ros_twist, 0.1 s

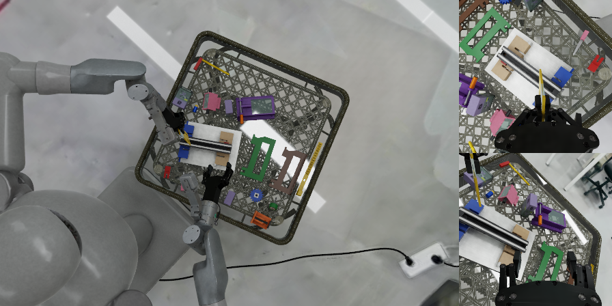R 446 -110 206, 75 45 -48, 66 -54 52, 64. L 443 69 187, 0 -57 -82, -93 30 -20, 3. Camera 414 -191 1491, 7 7 -99, 71 -70 0

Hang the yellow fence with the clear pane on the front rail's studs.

right_twist: {linear: {x: -0.042, y: -0.099, z: -0.047}, angular: {x: 0.36, y: 0.51, z: 0.18}}
right_gripper: {position: 0.064}
left_twist: {linear: {x: -0.033, y: 0.042, z: -0.087}, angular: {x: 0.49, y: -0.16, z: -0.45}}
left_gripper: {position: 0.000}
